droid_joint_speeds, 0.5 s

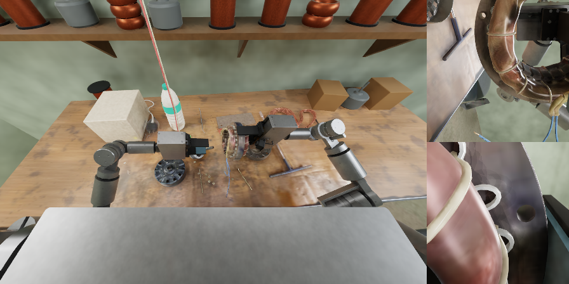R joints 131 -79 58 87 118 -61 15, 353 -79 286, -12 98 15, -15 -17 97, 32. L joints -97 -97 120 -125 -54 73 -41, 356 40 206, 12 -98 -17, -17 -19 97, 62. Torso joints 229. Base. Head 0 54. Camera 77 1 633, 58 1 -82, 0 -100 -1

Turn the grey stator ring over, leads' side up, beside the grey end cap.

[0.00, 0.00, 0.00, 0.00, 0.00, 0.00, 0.00, 1.00, 0.01, -0.12, 0.16, 0.19, 0.17, -0.17, -0.02, 0.24, 0.000, 0.000, 0.000, 0.003, 0.00, 0.00]
